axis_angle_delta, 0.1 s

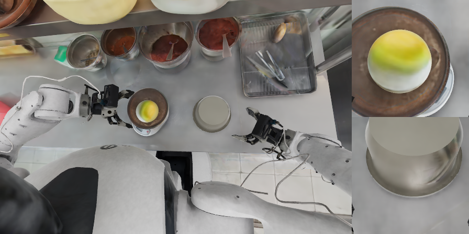R 228 -358 98, 43 82 -37, 88 -47 0, 116. L 263 47 177, 3 -80 -60, -100 -4 0, 118. Camera 147 -201 696, 17 15 -97, 2 -99 -15

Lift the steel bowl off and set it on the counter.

right position: 0.0 0.0 0.0; gripper: 11.6
left position: 0.0 6.8 -0.4; rotation: 0.22 -0.01 0.98 4.2; gripper: 11.9
